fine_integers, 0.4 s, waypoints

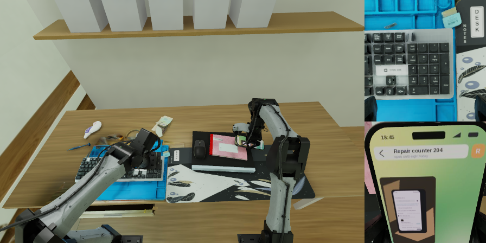R 427 -324 93, -8 0 -100, 96 -27 -7, 74. L 286 176 166, 42 0 -91, -1 -100 0, 83. Camera -51 12 806, 66 1 -75, -1 -100 -2
42711,-32424,9288,-24688,-18632,917,7352,28573,17617,16611,-30655,174,-6750,8336

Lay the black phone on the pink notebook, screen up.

43814,-24415,10383,-24631,-19460,55,6330,28572,17617,16620,-30651,177,-6722,8424
